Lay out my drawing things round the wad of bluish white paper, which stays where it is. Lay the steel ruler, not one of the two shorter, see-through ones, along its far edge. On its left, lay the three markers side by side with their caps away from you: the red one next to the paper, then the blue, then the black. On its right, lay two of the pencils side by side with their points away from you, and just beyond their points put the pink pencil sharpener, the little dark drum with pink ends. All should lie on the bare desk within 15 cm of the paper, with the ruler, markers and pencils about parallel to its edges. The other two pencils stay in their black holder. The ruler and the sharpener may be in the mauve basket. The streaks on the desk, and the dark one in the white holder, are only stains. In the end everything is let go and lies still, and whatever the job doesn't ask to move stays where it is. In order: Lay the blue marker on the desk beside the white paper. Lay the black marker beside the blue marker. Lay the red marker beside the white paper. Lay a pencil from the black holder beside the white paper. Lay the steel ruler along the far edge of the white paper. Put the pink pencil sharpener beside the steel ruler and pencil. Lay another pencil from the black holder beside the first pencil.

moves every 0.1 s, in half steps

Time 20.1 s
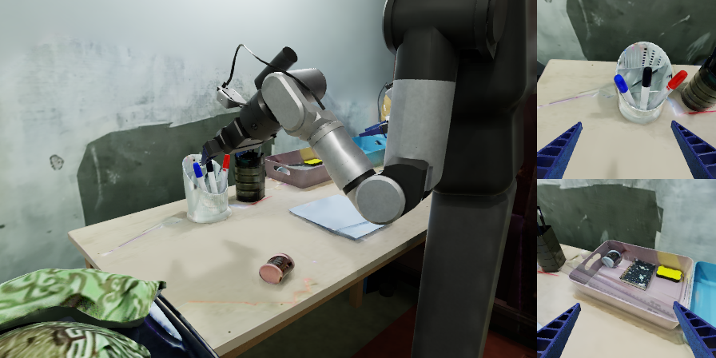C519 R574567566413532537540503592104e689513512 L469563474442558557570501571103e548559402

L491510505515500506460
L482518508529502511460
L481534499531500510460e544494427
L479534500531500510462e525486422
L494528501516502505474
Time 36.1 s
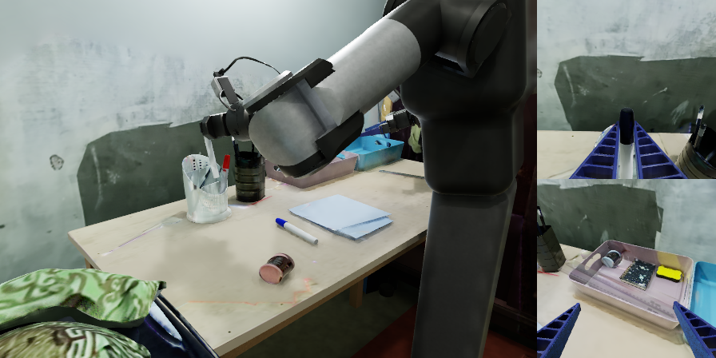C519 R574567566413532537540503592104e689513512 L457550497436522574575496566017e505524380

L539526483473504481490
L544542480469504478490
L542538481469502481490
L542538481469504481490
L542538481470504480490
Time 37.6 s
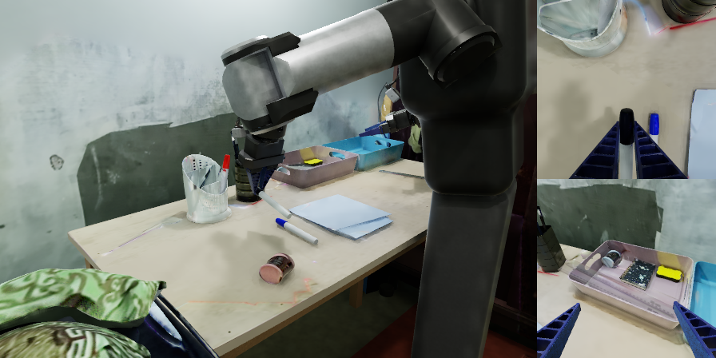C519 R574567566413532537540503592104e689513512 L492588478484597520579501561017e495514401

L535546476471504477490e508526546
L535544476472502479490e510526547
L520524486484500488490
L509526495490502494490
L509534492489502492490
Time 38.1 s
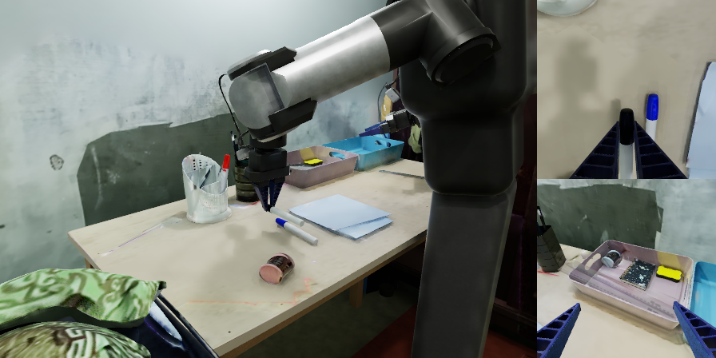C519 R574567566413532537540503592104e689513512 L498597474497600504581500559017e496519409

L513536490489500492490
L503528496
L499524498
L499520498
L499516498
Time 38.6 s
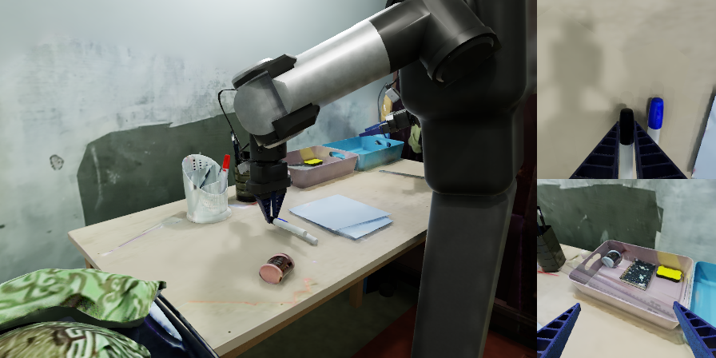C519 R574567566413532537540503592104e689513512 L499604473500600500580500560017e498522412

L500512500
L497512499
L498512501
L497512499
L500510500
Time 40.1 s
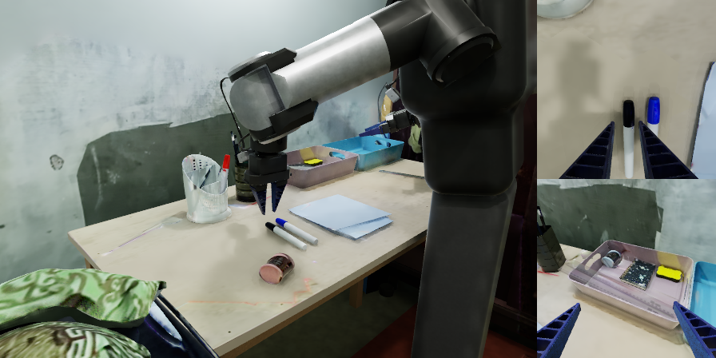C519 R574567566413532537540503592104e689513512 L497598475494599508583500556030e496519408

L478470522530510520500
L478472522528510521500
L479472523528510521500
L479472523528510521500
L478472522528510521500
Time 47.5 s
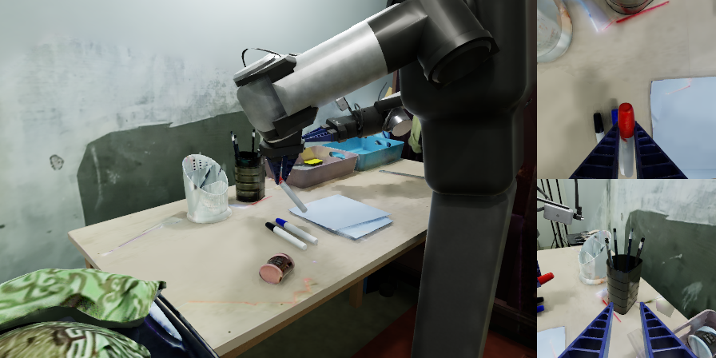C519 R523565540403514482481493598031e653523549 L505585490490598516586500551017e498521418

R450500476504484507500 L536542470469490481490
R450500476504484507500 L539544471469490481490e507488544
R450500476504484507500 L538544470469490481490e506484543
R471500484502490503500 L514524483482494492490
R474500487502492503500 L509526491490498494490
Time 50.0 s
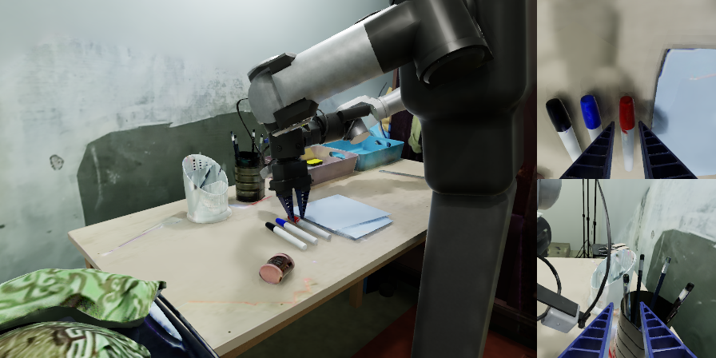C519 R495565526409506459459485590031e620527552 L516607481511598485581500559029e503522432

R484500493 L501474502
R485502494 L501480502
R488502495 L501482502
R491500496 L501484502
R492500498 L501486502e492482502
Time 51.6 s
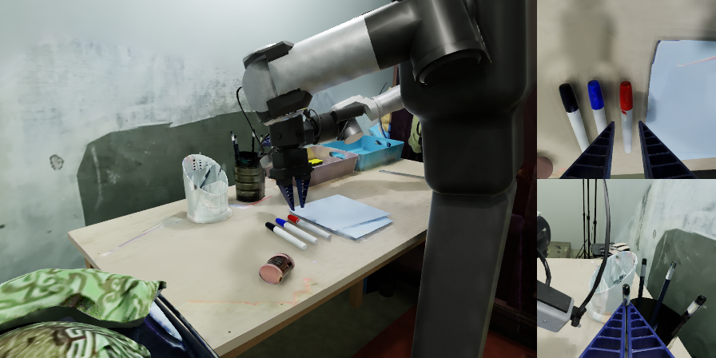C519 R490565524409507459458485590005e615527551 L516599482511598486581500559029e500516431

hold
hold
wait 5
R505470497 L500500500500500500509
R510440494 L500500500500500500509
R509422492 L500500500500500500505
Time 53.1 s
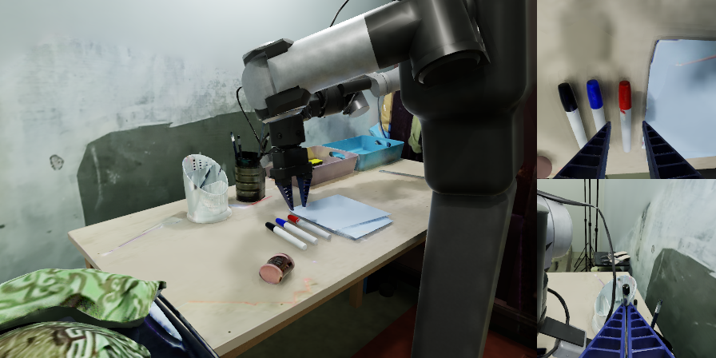C519 R494544522409507459458485589005e622515558 L517599482511598486581499559038e500516432

R508450493
R510438494
R511424491
R506452494
R517480497514496504496
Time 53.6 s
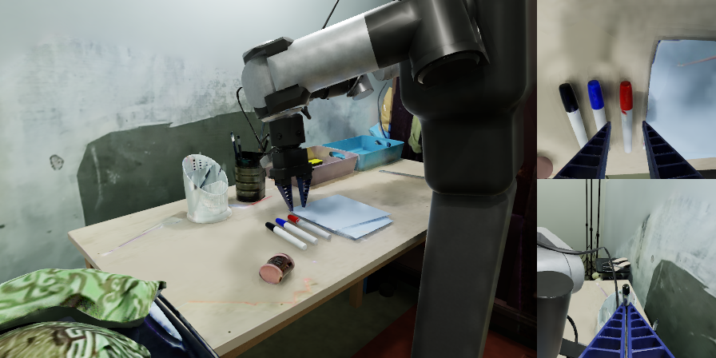C519 R496531520409507458458485589005e625506561 L516599482511598486581500559038e500515432

R531498503524494505496
R539514504531490506496
R541530504533488506496
R543538508533490506496
R545538507532490505496
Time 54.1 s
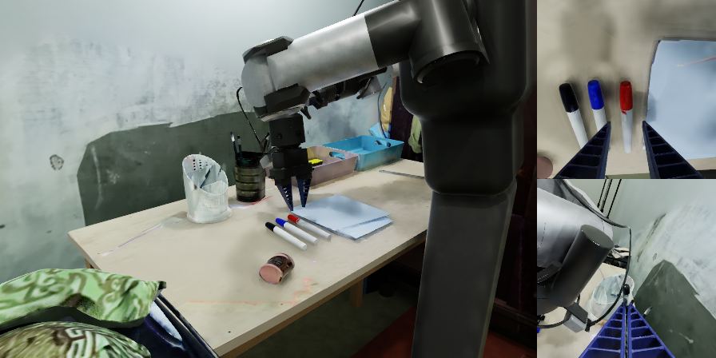C519 R505535522413514454452458577005e632502562 L516599482511598486581500559038e500515432

R544534505533488506496 L500496504
R543534503534488508496 L500492509502498499500
R545532498533488506496 L504476528508494498500
R545526495533488506496 L505460545513492495500
R543524492532488507496 L504450555517492493500
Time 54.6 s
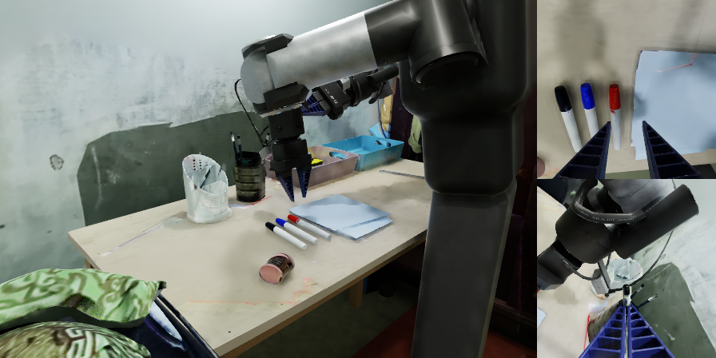C519 R518544522417525450448431550005e640499561 L517594488514599493578494562038e499513433

R542522488527488508496 L501450555517490493500
R529514491519490505496 L499464539511492496500
R528514489519490505496 L501464538511494496500
R535516485525488507496 L506456547512492493500
R530512488518490504496 L502462540511492496500
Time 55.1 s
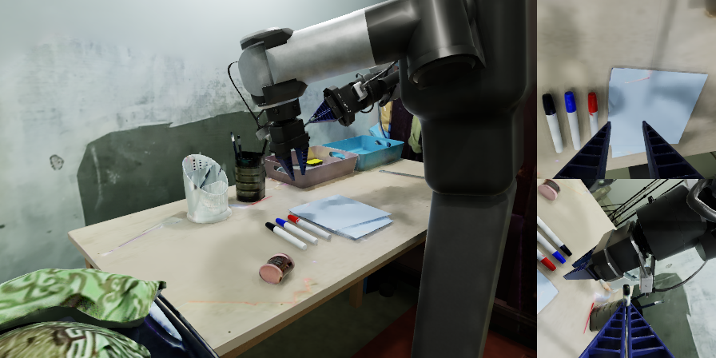C519 R527548518421531447449419529005e645497560 L518583499519598505573483566038e498509434

R530512488519490505496 L509460536513492495500
R537516484525486509496 L515450540514492492500
R529512486517490506496 L511460533510494494500
R527512487517490506496 L516460528513492495500
R537516484525486507496 L527448531516490491500
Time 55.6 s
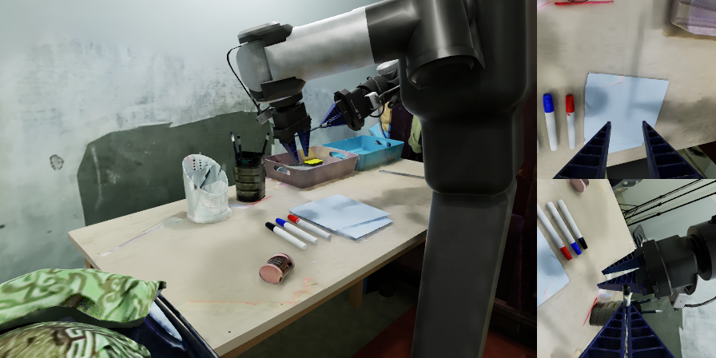C519 R534552515424536446452413509005e649495559 L521573507523596516567473569038e498507433

R530512488518490504496 L523456524512494493500
R528510489517490506496 L527458519510494494500
R533514486521486509496 L536448519514492492500
R531514485517486506496 L533450518515494494500
R531512485519486505496 L535454517512494493500
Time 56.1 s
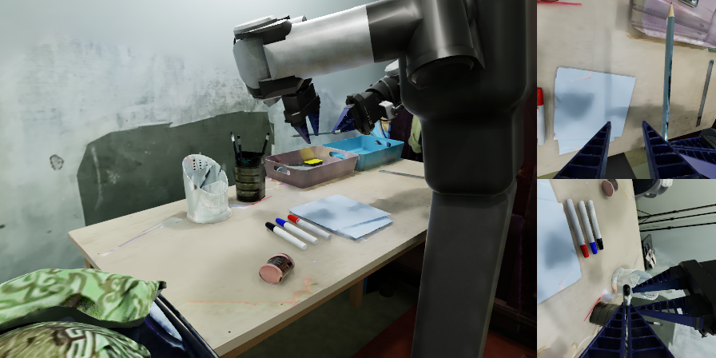C519 R543556511429543444459410484005e654493557 L530560513528591530559459570038e496505431

R535514485523484508496 L542452518514494492500
R530512488517488506496 L533460514512496493500e500510496
R532514487517488506496 L527486515509496495500e506520503
R535514485521484509496 L527504519505496497500
R528512489516488505496 L525506516503498498500
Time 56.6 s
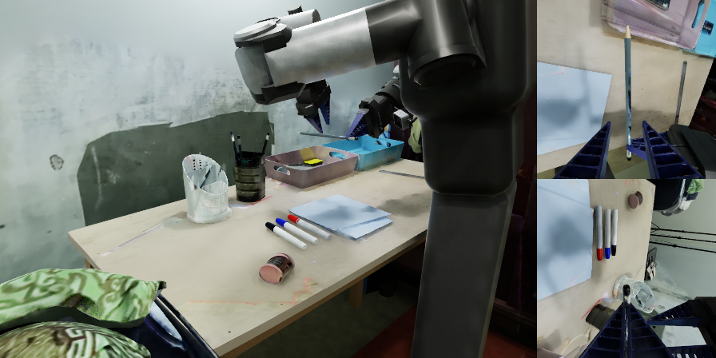C519 R551560508433548443468413463005e657490556 L538554518530587539554451569038e497507431

R513504495507496501496 L515514510
L509520509
L507522508
L504518507
L505514504
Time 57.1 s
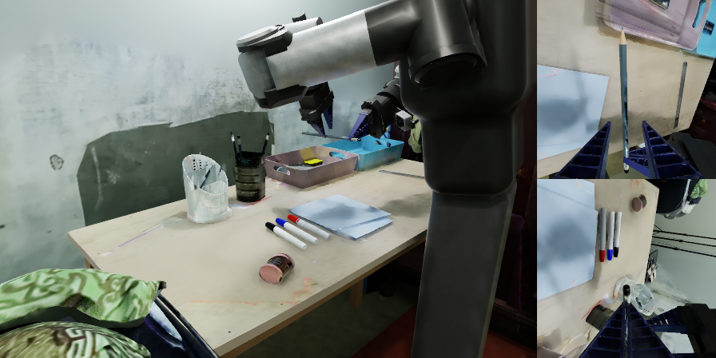C519 R552560507434549443469413461005e657489556 L540558520530587539553451569038e498509433

L505512504
L505512504
L503512505
L503512505
L502508503
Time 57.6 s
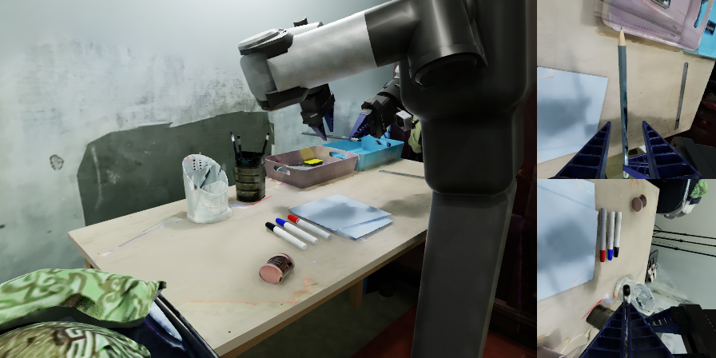C519 R552560507434549443469413461005e657489556 L541560521530587539553451569038e499510434

L500506500
L500504500
hold
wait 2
L500502500502500499462
L500500500502500499462
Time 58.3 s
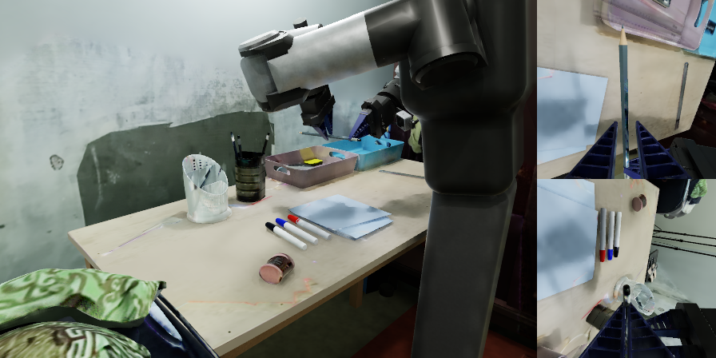C519 R552560507434549444469413461005e657489556 L541561521531587539553450569023e499511433

L500498500500500500477
hold
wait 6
R503500501500500500526
R504498503500500500526
R518486515500500500518
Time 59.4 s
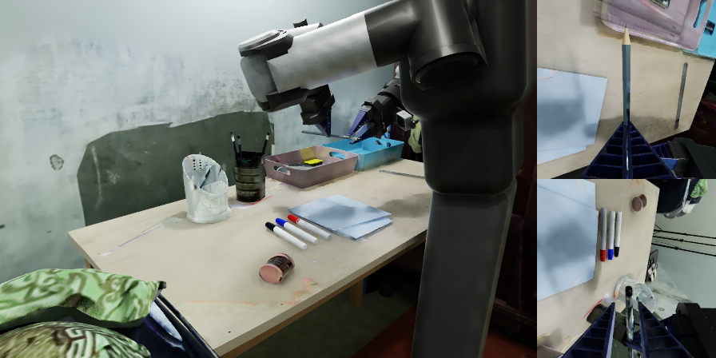C519 R553560508434550444469413461027e658489556 L541560521530587540553450568004e499511433

R532474528
R540476535
R544482537503498496500
R546504541508498489500
R546522541510498485500
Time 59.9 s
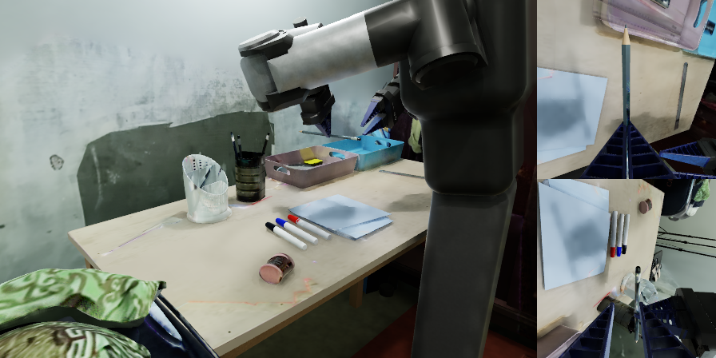C519 R564556517437554444465416457030e660472552 L541561521531587540553450568004e499511433

R547528538511496482500 L502504499
R548530537511496482500 L502504499
R549530539512496484500 L510512494497502502496
R549532539514496483500 L517518493496504505496
R549532539513496481500 L527526487494508506496
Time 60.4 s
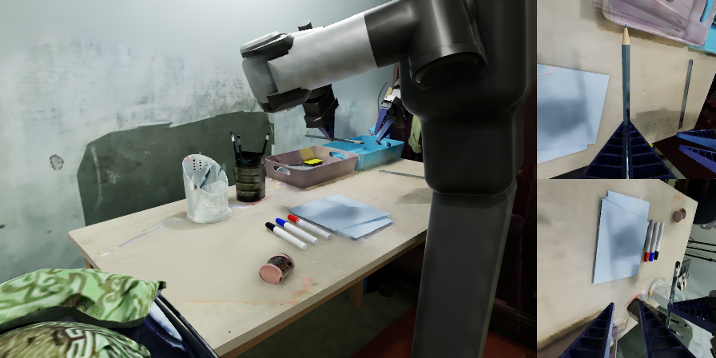C519 R577564527449569449455428447030e656463551 L544564520530588537555453569004e500512435

R548530537511496482500 L531530485495508507496
R547530538512496484500 L535534485495508507496
R547530538512496484500 L537534484492508507496
R548530540511496482500 L537536484492508507496
R548530540511494482500 L535534485493508508496
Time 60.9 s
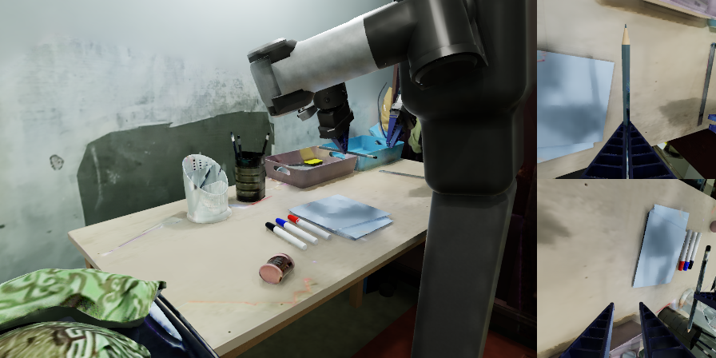C519 R590572537463581455447442439030e653460550 L553573516527592530562460567004e503514439

R547530538512494484500 L536534482493508508496
R547528538512496484500 L537534484493510508496
R548530540514496483500 L535534485493508508496
R548530540514496483500 L533534486493508508496
R547530538511496482500 L534534483493508508496e526520522
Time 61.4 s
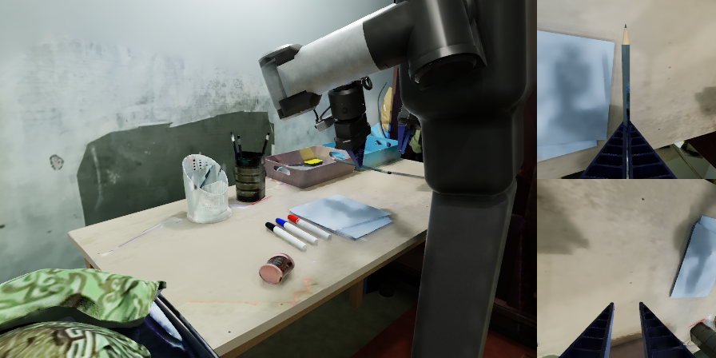C519 R602580546476590463442456431030e649458551 L562581512523595523569468565004e507516444

R548530540511496482500 L534536483492508507496e528520521
R548530540512496484500 L536536482492508507496
R548530540514496483500 L532536484493506508496
R547530538513496481500 L533536486493508508496
R547528538511494482500 L533536486493508508496
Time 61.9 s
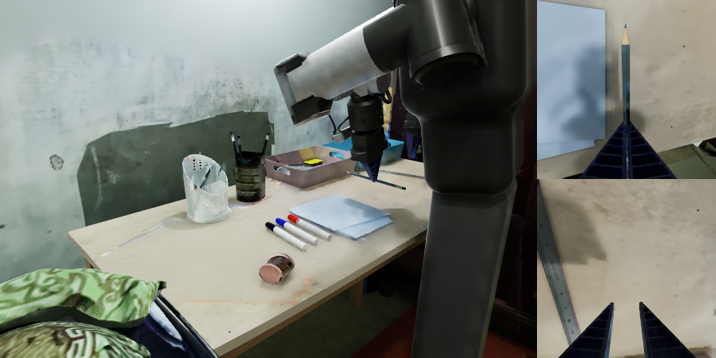C519 R616588557494596473439475425030e642459554 L573591508517597515576477561004e515521451

R547530538512494484500 L527536487492506507496
R548530540512496484500 L523538487494506506496
R545526535510496485500 L512540493496504505496
R537522530508496486500 L509538495
R529518523508498489500 L502532499e506500506
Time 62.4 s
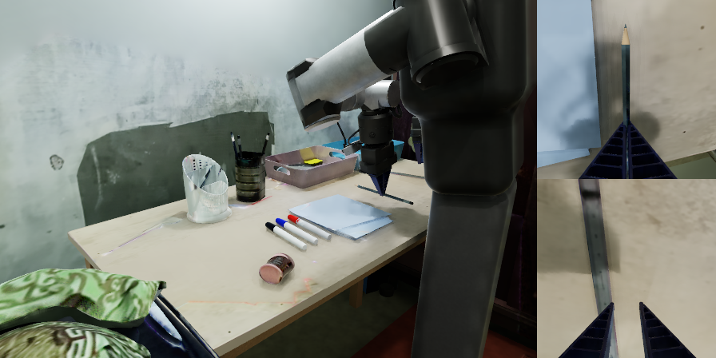C519 R626595565508598481439490421030e635462556 L577600506515598510579482559004e521524453

R514512513504498495500 L501518497e501492506
R512510509503498496500 L497514499
R514510513504498495500 L498516501
R515508514503498494500 L498518501
R510506510503498496500 L498514501
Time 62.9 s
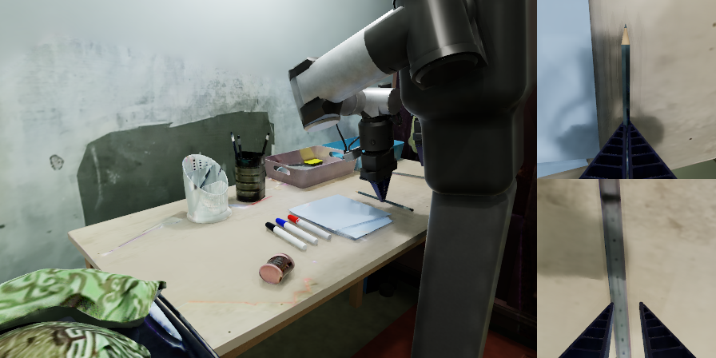C519 R631597568513598485440496420030e632463558 L578605505515598510579482559004e522524454

R508506509503498496500 L497512499
R508506507 L498510501
R507506508503498498500 L498510501e501492506
R507506508 L498510501e501492506
R509504504501500497500 L496508500
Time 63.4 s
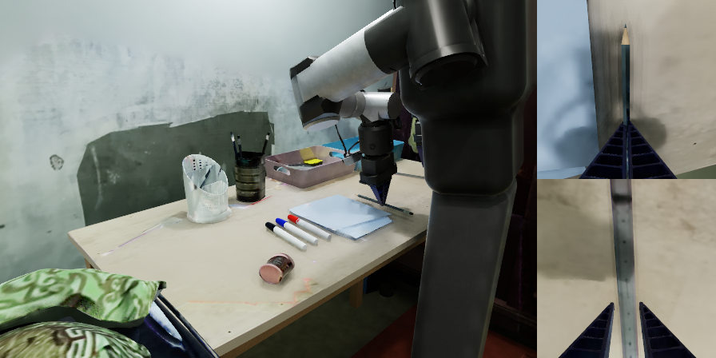C519 R633599570516598487440499420030e630464558 L578607505515598510579482559004e522524454

R504502503 L496504500
hold
hold
hold
R499506498500498500512 L498500501501500502516
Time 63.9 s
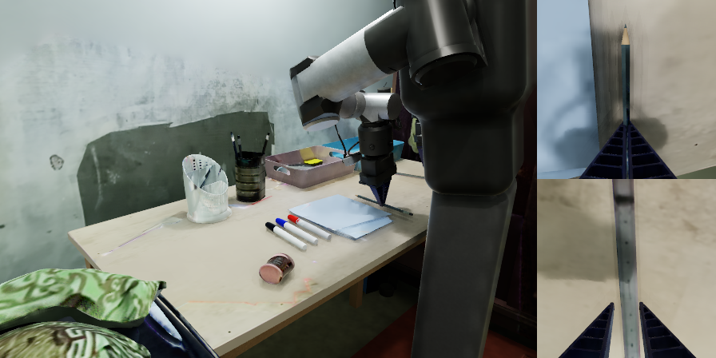C519 R633599570516598488440500420033e630465558 L578607505515598510579482559006e522524454

R503512496500496500512 L498498501501500502516
R503510496500496500506 L502484499498502501512
R501506497 L500474500
L502470503
R500502500 L501476502
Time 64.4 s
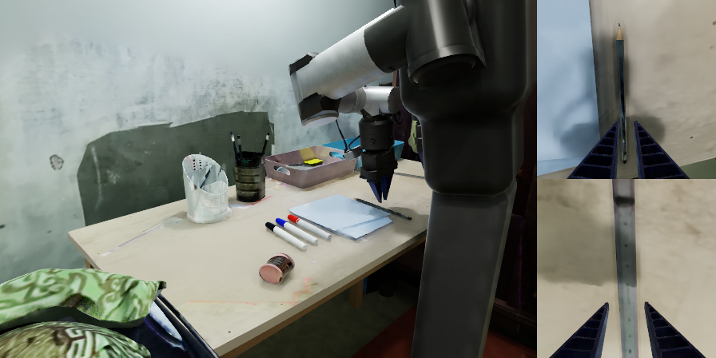C519 R634601570517598488442500419041e629466559 L578603505514599509579483559020e521522455

R500502500 L499482503
R500504500 L498486501
L500486500
L501486502e492480507
R500502500 L501486502e492478507
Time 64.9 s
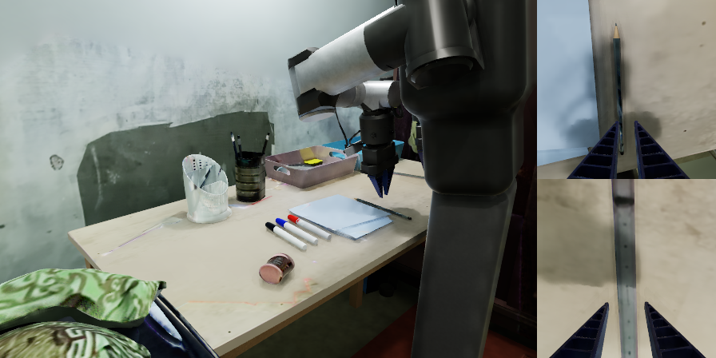C519 R634601569516598488442500419041e629467559 L578600505514599509579483559020e520519456

R500502500500498500500 L497488502
L500494500
hold
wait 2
R500506500
R500510500
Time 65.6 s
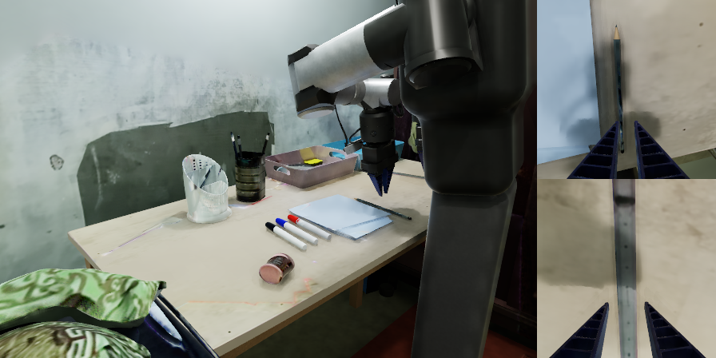C519 R634602569517598488443499418041e629467559 L578599505514599509579483559020e520518456

R500512500
R500514500
R500514500
R498512501
R498512501
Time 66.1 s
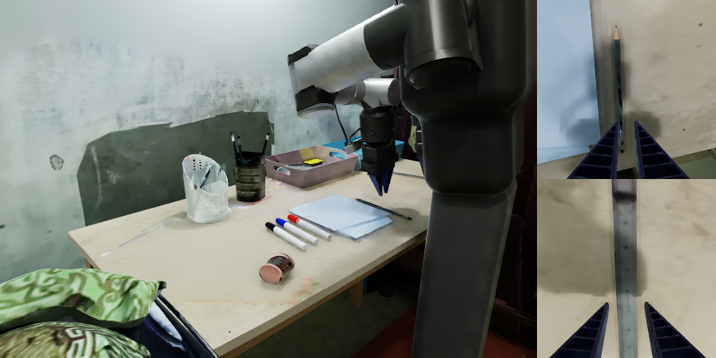C519 R634605569517598488443499418041e628470560 L578599505514599510579483559020e520518457

R498512501
R500512500
R500508500
R500504500
R498504501
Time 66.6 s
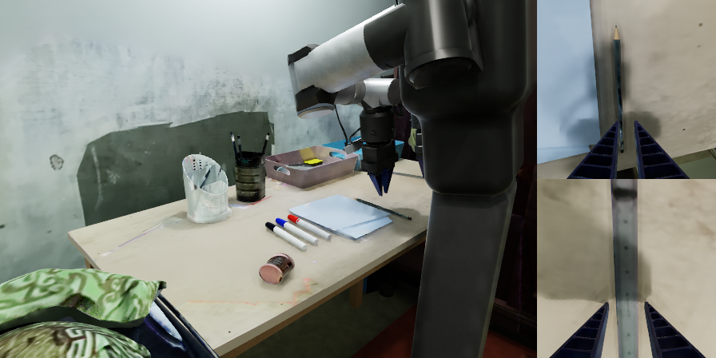C519 R634607569517598488443499418041e628472561 L578599505514599510579483559020e520518457

R498504501
R498504501
R500506500
R500506500
R498504501
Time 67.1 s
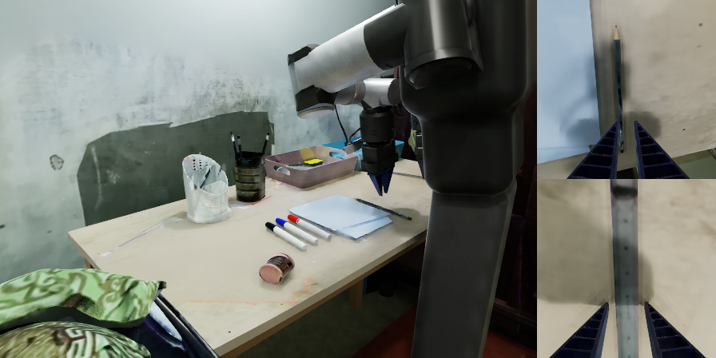C519 R634609569517598488443499418041e627473561 L578599505514599510579483559020e520518457

R498504501
R500504500
R500500500
hold
R500498500
R500496500
hold
